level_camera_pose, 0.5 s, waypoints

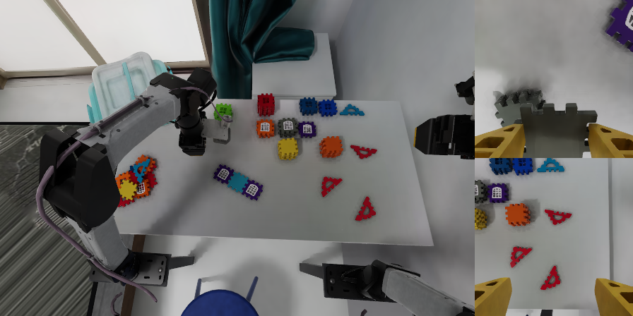R 360 420 198, 1 90 43, 100 2 -5, 59. L -139 645 303, -1 100 0, 1 0 -100, 43. Camera 719, -4 93 36, 100 4 0
R590605299501590543600502495059 L465661326499600500501500400043

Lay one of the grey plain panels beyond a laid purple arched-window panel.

R590605300501590543600502495060 L473667313499600500449499414028
